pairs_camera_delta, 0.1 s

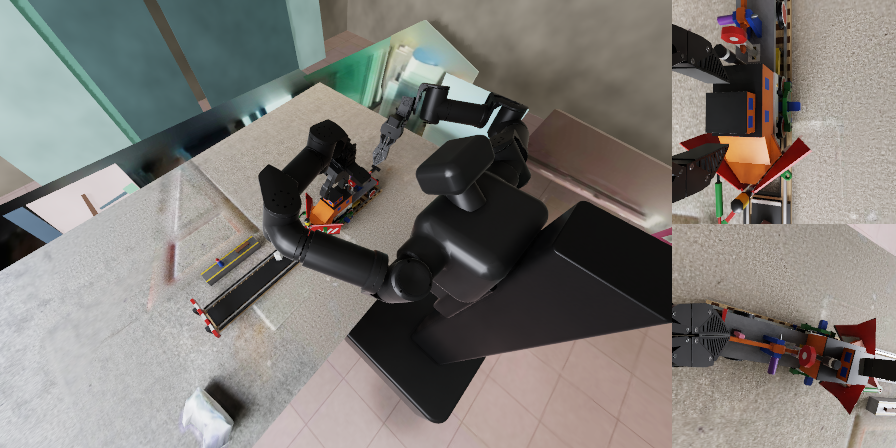R 173 -266 1120, -35 75 56, -84 -51 17, 0. L -9 -124 1002, -11 40 91, -71 61 -35, 70. Camera 996, -1 -52 -85

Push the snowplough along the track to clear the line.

R: position x=+0 y=+0 z=+0 rotation rx=-0.1 ry=+0.1 rz=+0.0 | L: position x=-1 y=+7 z=+15 rotation rx=+0.0 ry=+0.1 rz=+0.0 grip=-1
